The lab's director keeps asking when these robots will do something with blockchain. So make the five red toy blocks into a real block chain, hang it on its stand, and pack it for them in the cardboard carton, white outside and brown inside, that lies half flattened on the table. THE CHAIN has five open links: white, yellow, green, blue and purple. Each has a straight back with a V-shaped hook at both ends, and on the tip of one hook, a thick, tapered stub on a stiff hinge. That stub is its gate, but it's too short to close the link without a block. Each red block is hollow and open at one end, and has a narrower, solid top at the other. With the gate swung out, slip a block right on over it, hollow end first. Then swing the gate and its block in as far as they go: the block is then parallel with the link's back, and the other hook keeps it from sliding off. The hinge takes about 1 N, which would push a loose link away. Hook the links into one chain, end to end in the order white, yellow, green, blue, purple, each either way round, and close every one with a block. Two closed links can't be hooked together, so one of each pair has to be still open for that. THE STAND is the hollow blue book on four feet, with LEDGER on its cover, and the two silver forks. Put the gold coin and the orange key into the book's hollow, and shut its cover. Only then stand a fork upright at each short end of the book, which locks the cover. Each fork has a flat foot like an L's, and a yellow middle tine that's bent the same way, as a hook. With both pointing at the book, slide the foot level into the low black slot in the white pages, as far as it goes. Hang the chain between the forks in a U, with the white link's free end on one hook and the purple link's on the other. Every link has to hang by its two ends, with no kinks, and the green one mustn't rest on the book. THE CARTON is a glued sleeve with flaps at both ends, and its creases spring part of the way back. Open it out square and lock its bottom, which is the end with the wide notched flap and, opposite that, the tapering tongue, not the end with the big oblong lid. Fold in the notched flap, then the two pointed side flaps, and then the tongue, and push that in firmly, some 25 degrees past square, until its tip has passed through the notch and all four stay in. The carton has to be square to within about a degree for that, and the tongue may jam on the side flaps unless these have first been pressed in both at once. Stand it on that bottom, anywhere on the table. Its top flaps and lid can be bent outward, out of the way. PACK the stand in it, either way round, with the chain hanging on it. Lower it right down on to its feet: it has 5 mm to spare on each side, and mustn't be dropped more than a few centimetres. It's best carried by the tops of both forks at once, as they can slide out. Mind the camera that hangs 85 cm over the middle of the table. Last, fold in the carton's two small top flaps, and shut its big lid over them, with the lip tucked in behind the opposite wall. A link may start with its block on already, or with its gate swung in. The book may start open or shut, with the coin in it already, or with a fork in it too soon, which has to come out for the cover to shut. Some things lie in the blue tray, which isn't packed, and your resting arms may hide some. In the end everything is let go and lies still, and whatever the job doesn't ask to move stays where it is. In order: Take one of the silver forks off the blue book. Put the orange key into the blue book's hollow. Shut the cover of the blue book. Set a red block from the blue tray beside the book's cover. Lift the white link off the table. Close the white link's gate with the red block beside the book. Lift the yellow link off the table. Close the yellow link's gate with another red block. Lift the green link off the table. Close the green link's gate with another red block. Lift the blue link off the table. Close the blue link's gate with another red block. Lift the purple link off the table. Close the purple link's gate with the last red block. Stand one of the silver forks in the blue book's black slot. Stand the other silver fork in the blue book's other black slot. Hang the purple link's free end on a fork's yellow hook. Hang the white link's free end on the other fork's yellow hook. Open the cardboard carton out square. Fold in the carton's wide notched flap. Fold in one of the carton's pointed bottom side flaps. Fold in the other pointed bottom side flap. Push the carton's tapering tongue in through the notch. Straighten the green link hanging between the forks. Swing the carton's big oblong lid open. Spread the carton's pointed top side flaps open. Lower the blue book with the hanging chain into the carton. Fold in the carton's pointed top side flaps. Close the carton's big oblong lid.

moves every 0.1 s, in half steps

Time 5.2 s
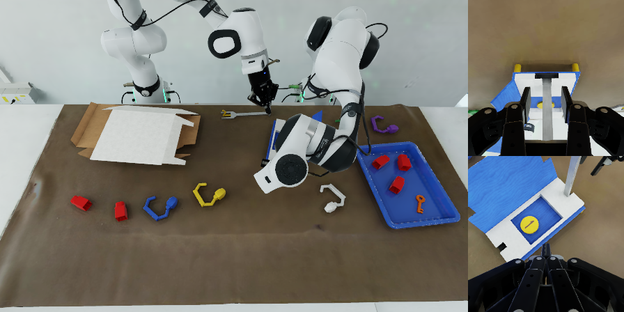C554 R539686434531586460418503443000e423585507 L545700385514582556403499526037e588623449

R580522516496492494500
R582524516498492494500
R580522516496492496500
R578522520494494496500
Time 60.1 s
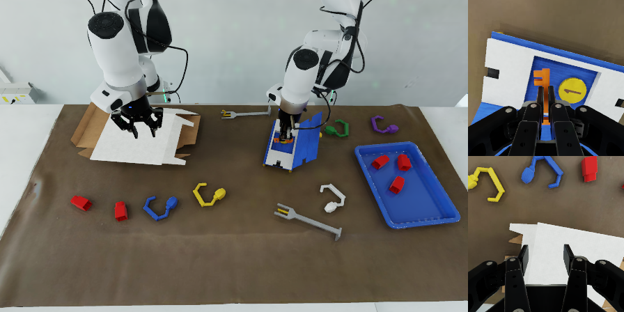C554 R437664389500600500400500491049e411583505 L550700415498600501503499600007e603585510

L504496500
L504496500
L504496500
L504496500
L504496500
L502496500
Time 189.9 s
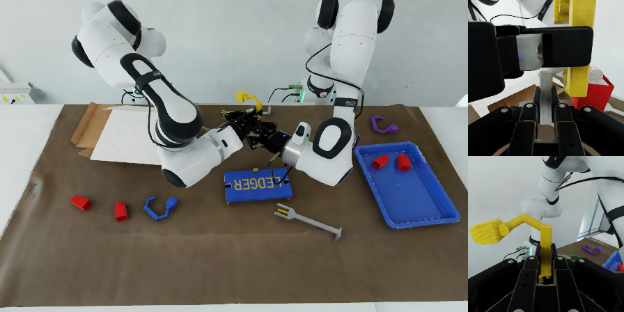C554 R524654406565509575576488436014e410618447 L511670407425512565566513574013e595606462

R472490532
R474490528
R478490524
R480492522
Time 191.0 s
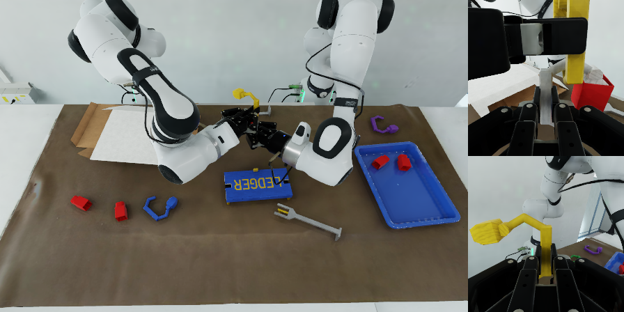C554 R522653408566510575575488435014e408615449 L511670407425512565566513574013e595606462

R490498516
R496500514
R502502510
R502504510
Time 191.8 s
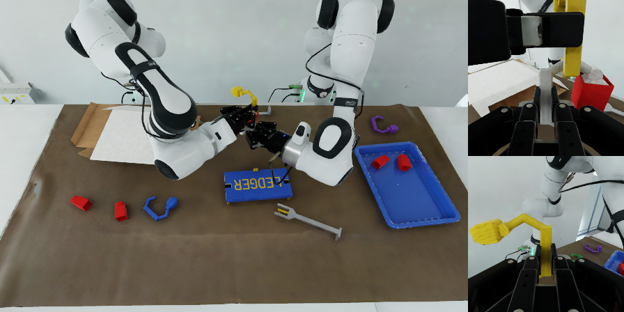C554 R521653409566511574575488435014e407612451 L511670407425512564566513574018e595606462

R500504508 L500502500500500498520
R500504506 L500502500498500498510
R498504502
R498504502
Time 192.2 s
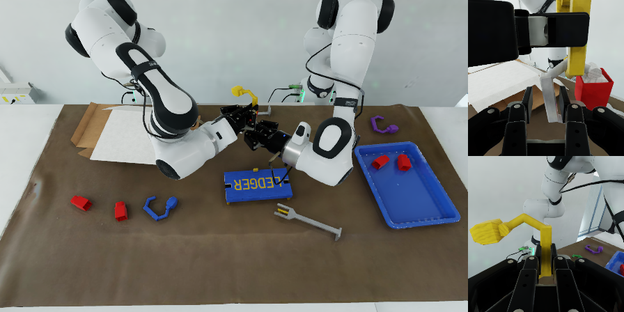C554 R521653410566510574575488435014e407612451 L511670407425512564566513574033e595606462

hold
hold
hold
hold
hold
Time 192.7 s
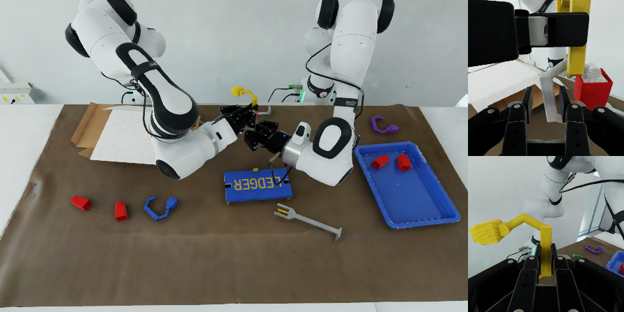C554 R521653410566510574575489435014e407612451 L511670407425513564566513574033e595606462

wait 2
L510496492
L520494484
L544490468
L562488454500500498500
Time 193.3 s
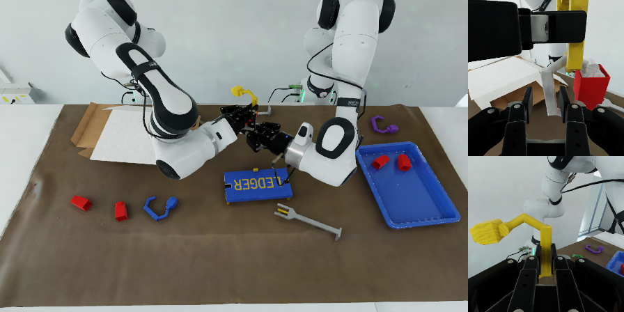C554 R521653410566510574575489435014e407612451 L513670404424515563565513575033e596606462

L582492454502500490514
L594496458506500484514
L576500470506500486513
L576506482506498480500
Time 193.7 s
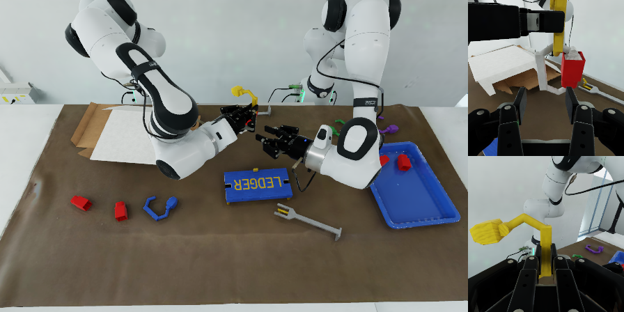C554 R521653410566510574575489435014e407612451 L526670398424521561564508577047e599606461

L578512492506498472500
L568508500506498474500
L574504502506496470500
L582506506504494466500
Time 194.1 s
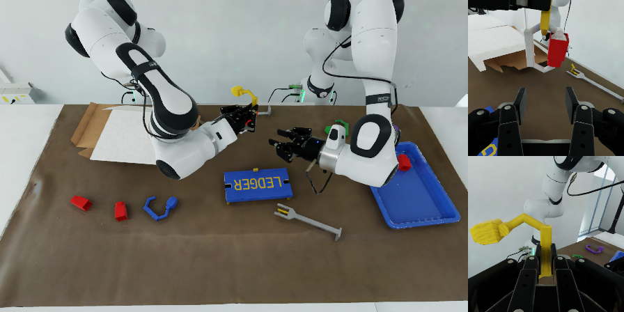C554 R521653410566510574575489435014e407612451 L537673397427532561563496577047e601605462

L572506508504494470500
R496504498500506506490 L574508508502490470500
R494506498498510512490 L578514510502486466500
R494506496498512514490 L568514514502486472500
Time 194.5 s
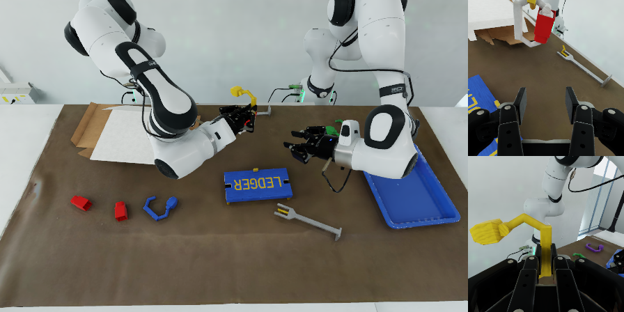C554 R520654410567512574575489434014e407611452 L549676396432545558559485580047e603602465

R496508496498520520490 L572514516502484470500
R496510494500524526490 L578516518502484468500
R498508496502524524490 L566514516502486472500
R496508496502528528490 L570514516502484470500
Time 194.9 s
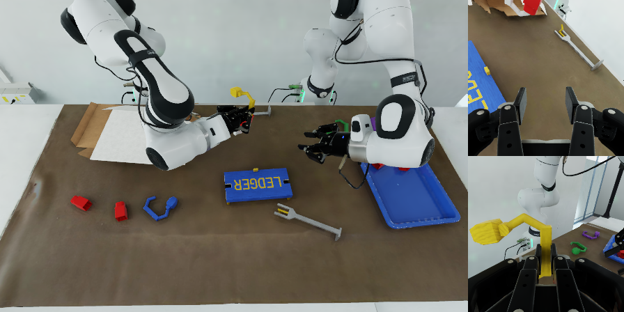C554 R518656409571520568570495428014e406605458 L561678396437556554550476583047e605598470

R496508494502532530490 L576518516502482468500
R498506494502528526490 L566516518502484472500
R496506496502530526490 L570516518500482472500
R496506494502534526490 L574518518498480470500
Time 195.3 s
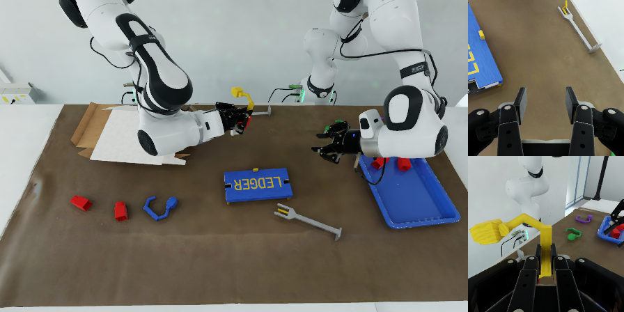C554 R517658409576530559560503420014e407598466 L573681396444567548539470587047e607595474

R498504494502530524490 L564516518498482474500
R494506494502532524490 L568516520498480472500
R494504494502534524490 L574518520498478470500
R496502494502532522490 L562516520498480474500
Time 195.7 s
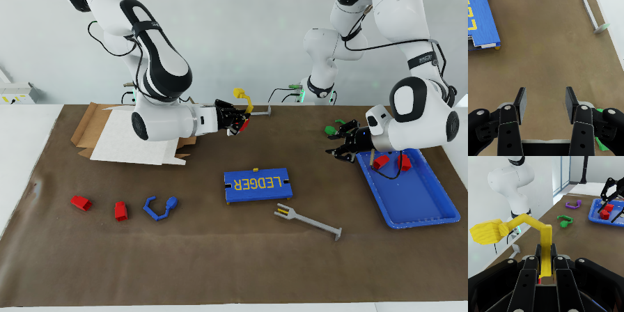C554 R515660408579539548548509413014e409593475 L585684396451577542525466591047e609592479

R496502494502534522490 L566516520498478474500
R496500494502536522490 L572518520496476472500
R498498494502532520490 L564516520496480476500
R496498496502534520490 L568516522494478476500
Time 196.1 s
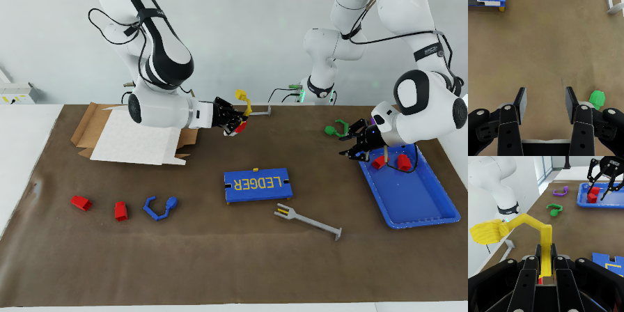C554 R513662407580547536534514407014e412588485 L597687396459584535510466594047e612590484

R496498494500538520490 L574518522494476474500
R496496494500534516490 L564516520494478478500
R496496496500536516490 L568516522494476476500
R494496494502538516490 L574518520492472474500
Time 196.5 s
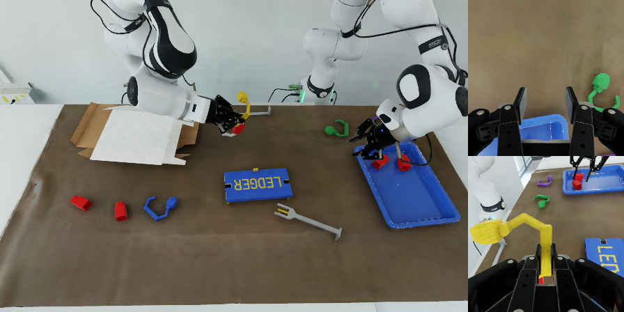C554 R511664406580555523518516403014e415586494 L609690396468591527495470595047e614588490

R498494494502534514490 L562516520492476478500
R498492496500534514490 L566516522490474478500
R502492496500538514490 L574518522490474478500
R506490498500534512490 L564516522492476480500
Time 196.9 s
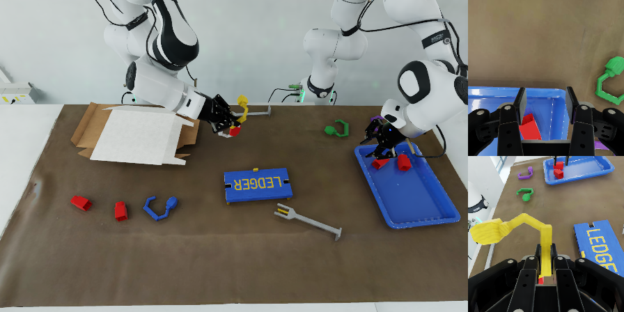C554 R508666404578561510500517401014e418585503 L620692396478596519480477595047e616587495

R510492502500536512490 L568518522490474480500
R510492502498538510490 L574518520488472478500
R512490502498532508490 L564516520488476482500
R512488504498530508490 L558516522488476484500
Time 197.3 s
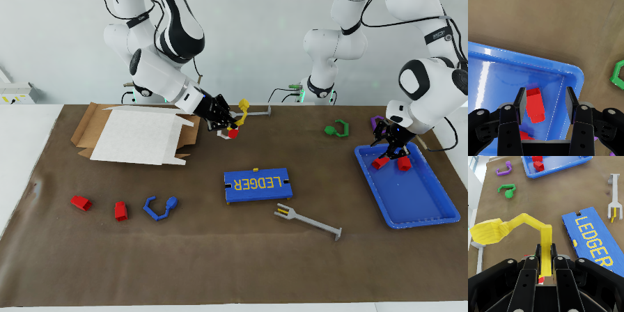C554 R506669404575567497483515403014e421584511 L632695396488599510466486593047e617586499

R514486504498528506490 L552514522490478486500
R516484502498528504490 L548512520490480486500
R518482504500524502490 L540510518492482488500
R522480506500516500490 L526506518494488492500
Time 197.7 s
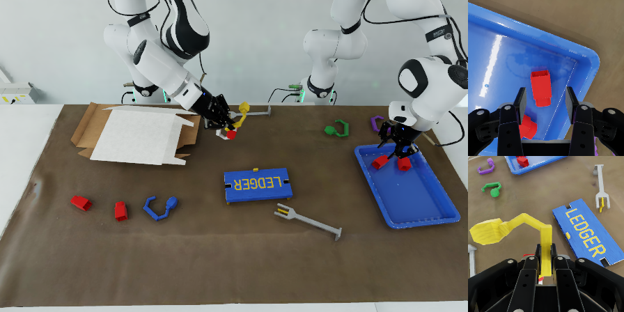C554 R504670403571570488471514405014e423585517 L640697396494600504457494590047e618586502

R524478504500514498490 L520504518496490494500
R524478504498512498490 L518504518496490496500
R526478504498512498490 L518504516496490496500
R528478504500512498490 L520506516496490494500
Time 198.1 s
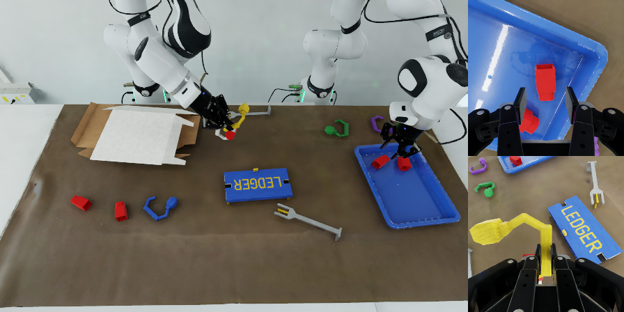C554 R503671403569571485466513407014e424585519 L643698397497600502454497589047e619585503

R528478506500512498490 L520506518496490494500
R528476506500512498490 L518504518498492494500
R528476506498510498490 L514504518498492496500
R530474508498508498490 L510502516498494498500
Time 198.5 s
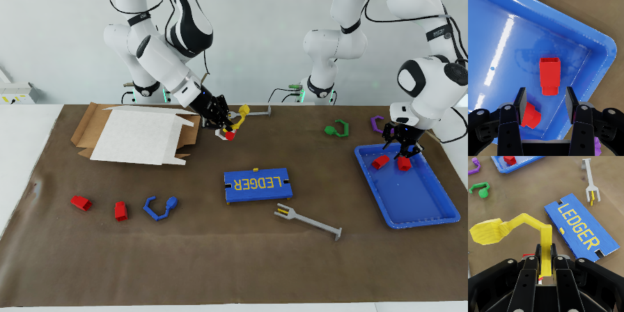C554 R503671403567572482462513408014e425585520 L645698397500600500451500587047e619585504

R530474508498506496490 L504500516
R532474508500504496490 L502500516
R532474508500504494490 L502500516
R532474506 L502500516
R532474506 L502500516
R532474506 L500500518
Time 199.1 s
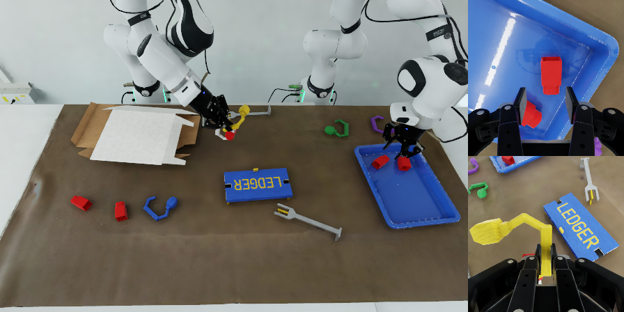C554 R503671403567572481461513409014e425585521 L646698397500600500451500587047e619585504

R532474506 L500500518
R532474506 L500500516
R528474506 L500498512
R522478502 L500498510
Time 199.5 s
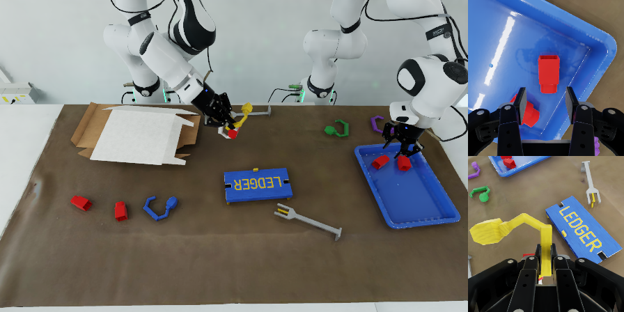C554 R505669404568571480460513409014e425586522 L646698398500600500450500587047e619585505

R514484498 L500500508
R508490496 L500500506
R508492494 L500500506
R508492494 L500500506
R508492494 L500500506
R508492494 L500500506
R508492494 L500500506
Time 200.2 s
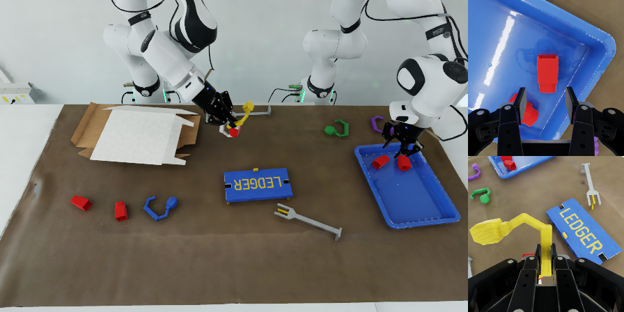C554 R506668404568571480460513409014e425586523 L646699398500600500450500587047e619585505

R506494496 L500500504
R504496496
R504500496
hold
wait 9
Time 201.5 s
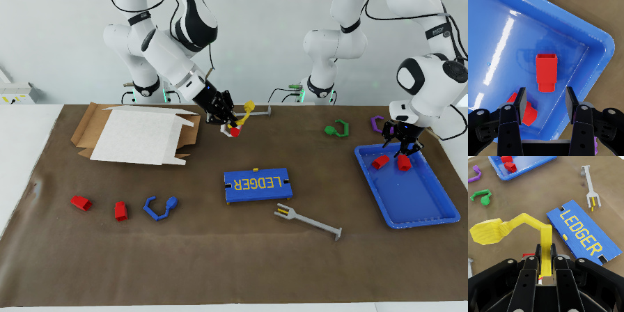C554 R507667404568570480460513409014e425586523 L646698399500600500450500586047e619585506

hold
hold
hold
hold
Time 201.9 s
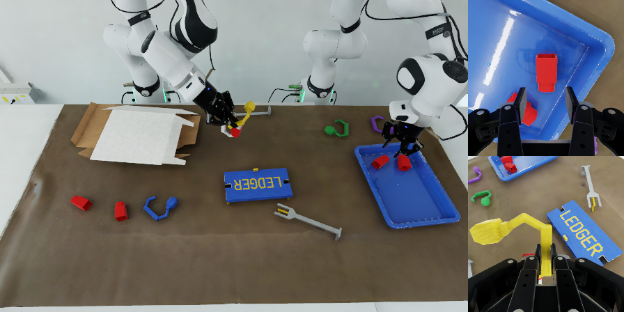C554 R507668403569570480460514409014e425585522 L646698399500600500450500586047e619585506

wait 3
L500514500
L498530500
L498550500
L500562500
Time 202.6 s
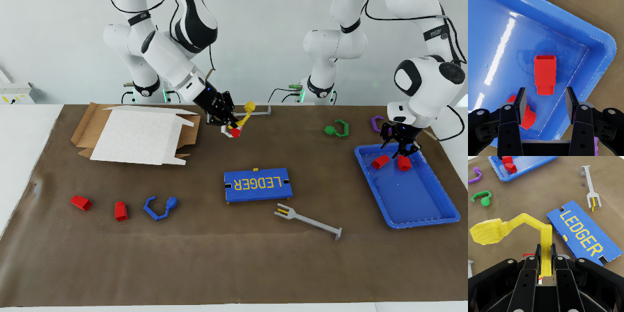C554 R507668403569570480460514409014e425585521 L645701399500600499450501586047e619585506

L502556498
L504556494
L504552490
L504550488
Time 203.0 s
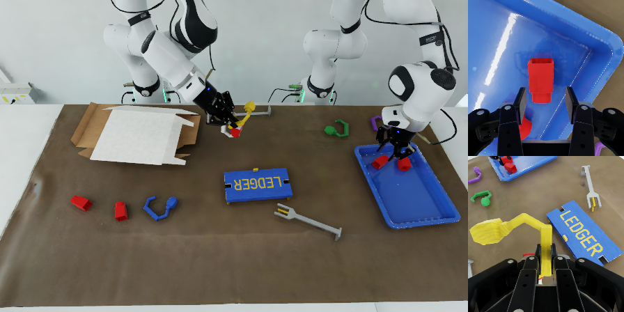C554 R507668403569570480460514409014e425585521 L645707400501600499450502587047e619585504

L504540488
L504536488
L502534488
L502534488
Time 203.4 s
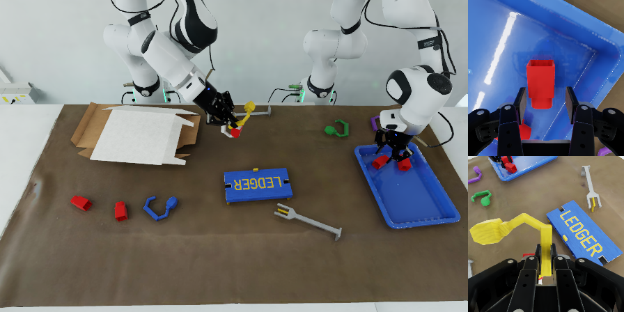C554 R507668403569570480460514409014e425585521 L645711400502600499450502586047e619586501

L502534488
L502534488
L502536488
L502532490
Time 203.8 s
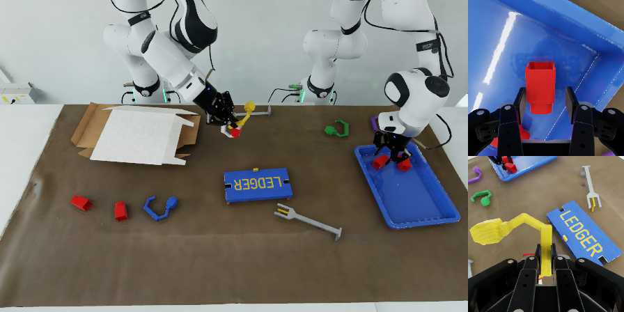C554 R507668403569570480460513409014e425585521 L645713400502600499449502586047e618586500

L502526490
L502522488
L502518488
L502518488
L502518488
L502518488
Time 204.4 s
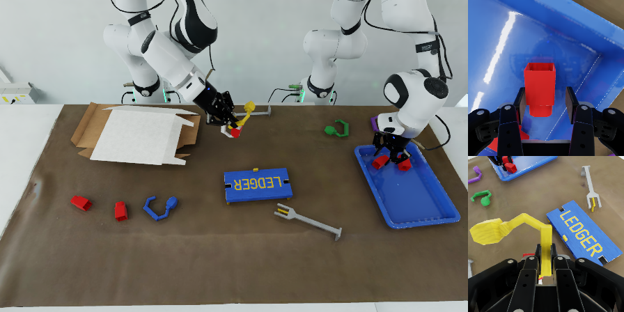C554 R507668403569570480460513409014e425585521 L645714400502600499449502586047e618586499

L502518488
L504516490
L506510490
L506502490
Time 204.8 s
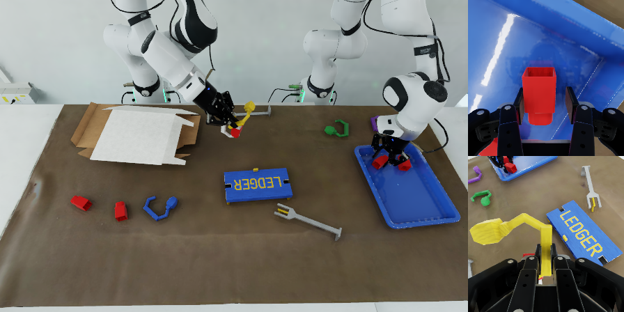C554 R507668403569570480460513409014e425585521 L645717400500600500449500586047e618587497

L506496490
L506494492
L504496494
hold
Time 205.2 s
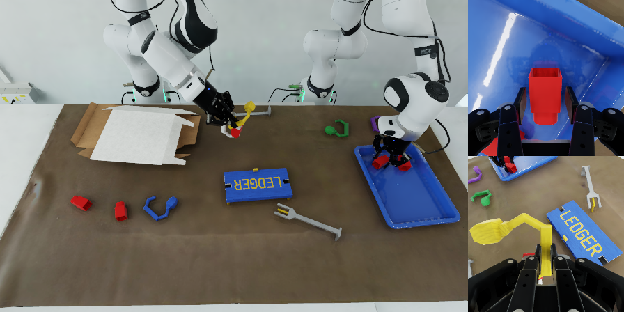C554 R507668403569570480460513409014e425585521 L645716399500600499450501586047e618587496

hold
hold
L502500502502498500460
L502500502502498500460
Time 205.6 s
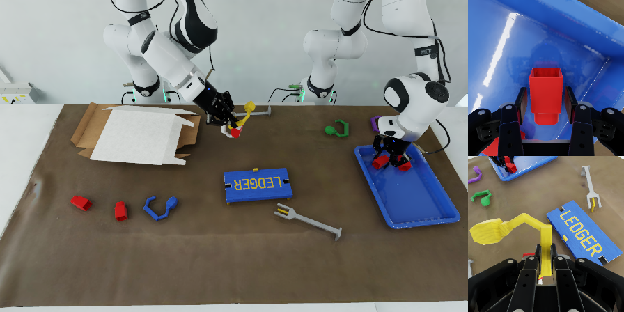C554 R507668403569570480460513409014e425585521 L645716399501600499450501586038e618587496

L502498502502498500460
L500498504502498502469
L500498504502498502469
L500500504502498500469
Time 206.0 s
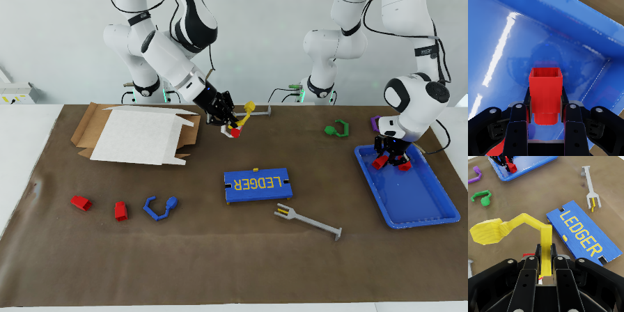C554 R507668403569570480460513409014e425585522 L645716398500600499449501586030e618587496

L500500504
L500498504
L500498504
L500498504
L500498504
L500498504
L500498504
L500498504
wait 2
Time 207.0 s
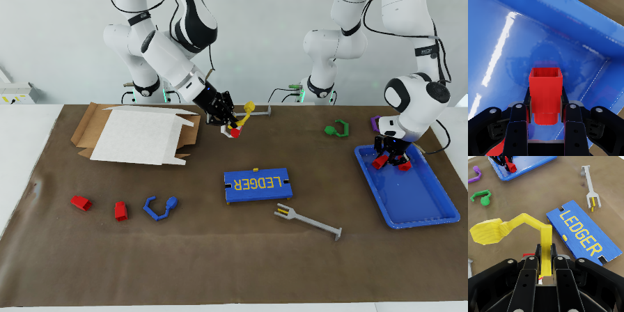C554 R507668403568570480460513409014e425586522 L645716399500600500449500586030e618587495

hold
hold
L502484502
L502470502
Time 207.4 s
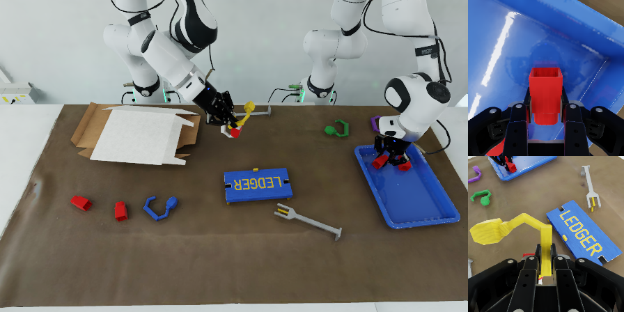C554 R507668403568570480460513409014e425586522 L645716399500600500449500586030e618587496

L498440502
L492414506500498502490
L470394516500496506490
L448382524500494508490
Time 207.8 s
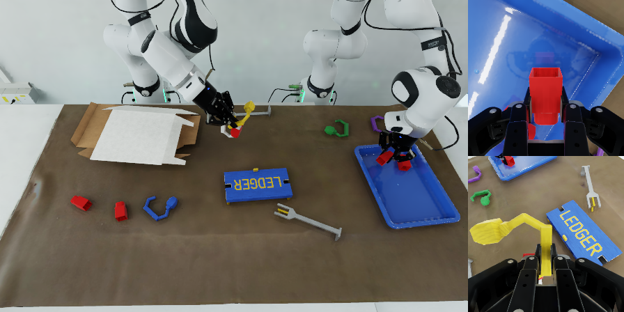C554 R507668403568570480460513409014e425586522 L645706398499600503448497585030e618586499

L426396534500490510490
L414414538500488512490
L412434540500488512490
L406446540500488514490
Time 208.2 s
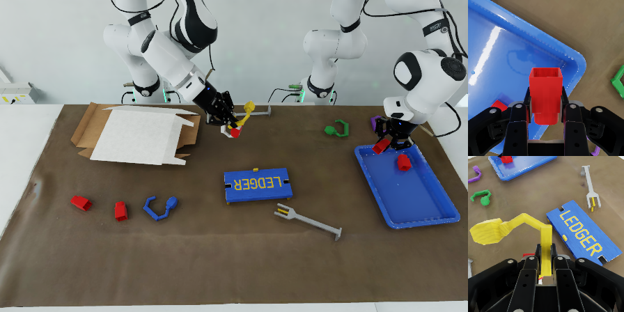C554 R507668403568570480460513409014e425586522 L636694402495600505443493582030e619585509

L400454542500486516490
L394456544502486518490
L392458548502486520490
L390456550500486520490
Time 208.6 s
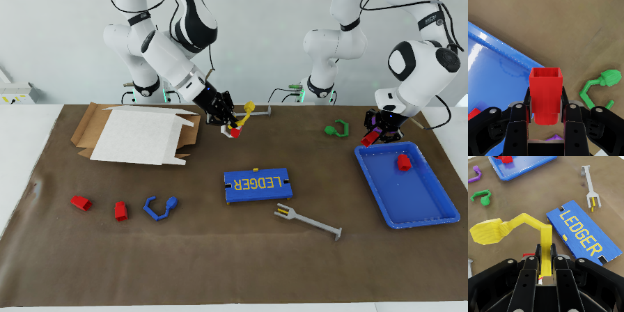C554 R507668403568570480460513409014e425586522 L623688406488599508438486577030e619585514

L392456550500484520490
L418466542498488516490
L420466544500488516490
L414466546500488516490
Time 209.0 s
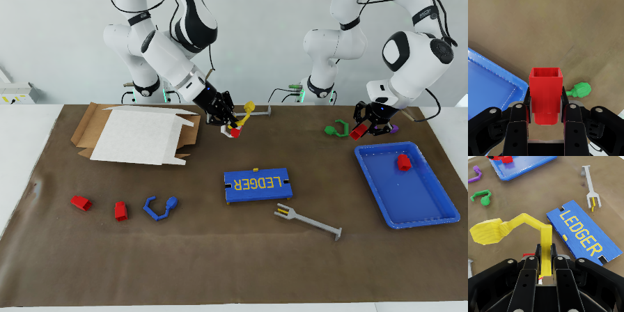C554 R507668403568570480460513409014e425586522 L612683409481598509434481573030e619585519

L402462548502486518490
L422470540500490514490
L420468542500490514490
L416466544502488516490
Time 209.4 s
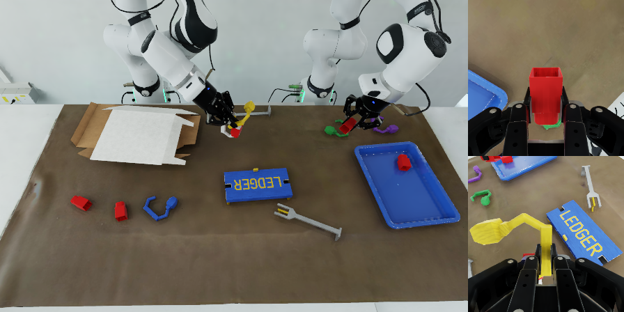C554 R507668403568570480460513409014e425586522 L602679413476596510432475569030e619585523

L404460548504486518490
L424468542500490514490
L424468542502490514490
L418466546502488514490
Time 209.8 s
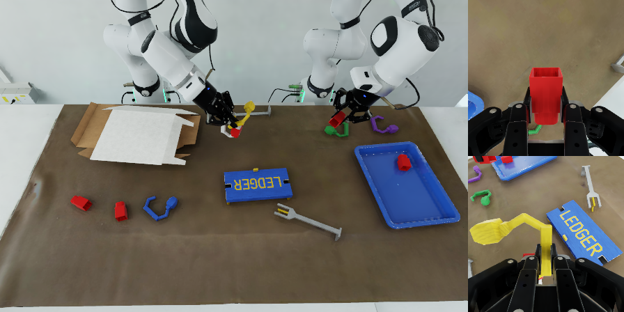C554 R507668403568570480460513409014e425586522 L592674416470595512430469564030e619585526

L406462550504486516490
L400458552504484516490
L400456554506484518490
L402456554506484518490
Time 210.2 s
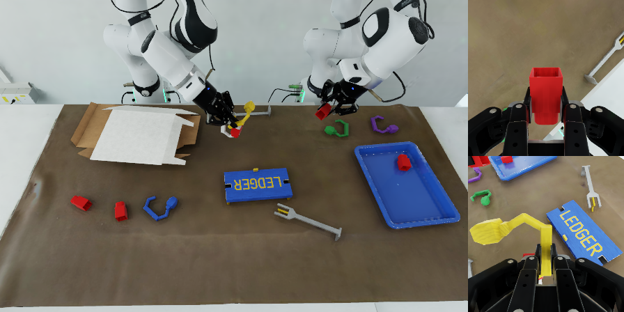C554 R507668403568570480460513409014e425586522 L579669421463592514427462557030e619586529

L430468544502488514490
L430470542502488514490
L424468546504488514490
L412462550506486516490
